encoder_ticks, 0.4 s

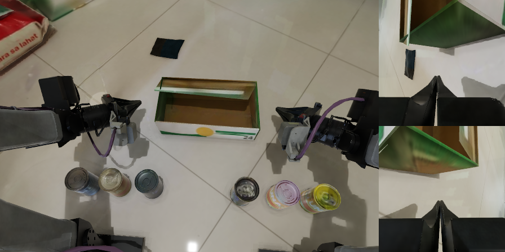R joints -15 95 33 10 -63 -109, 356 -183 70, 50 79 -36, 59 0 81, 0. L joints 16 96 35 8 64 110, 357 189 69, 49 -79 -36, -60 -1 -80, 0. Camera 50 4 577, 44 7 -90, 8 -100 -4
1881,3133,2427,2159,1333,812,0,2228,3144,2441,2135,2777,3305,0

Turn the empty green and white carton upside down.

1903,3159,2392,2256,1348,849,0,2203,3175,2412,2236,2762,3262,0
